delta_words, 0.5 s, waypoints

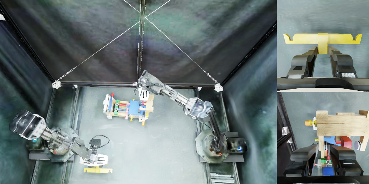R 56 1052 487, -1 100 0, -10 0 -99, 17. L -197 1179 92, 11 99 -13, -99 11 2, 21. Camera 1236, 3 90 44, 100 -3 0

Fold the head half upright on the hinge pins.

R right 0 close 16 L right 67 up 22 near 31 tipnear 8 cw 1 tipright 13 close 13
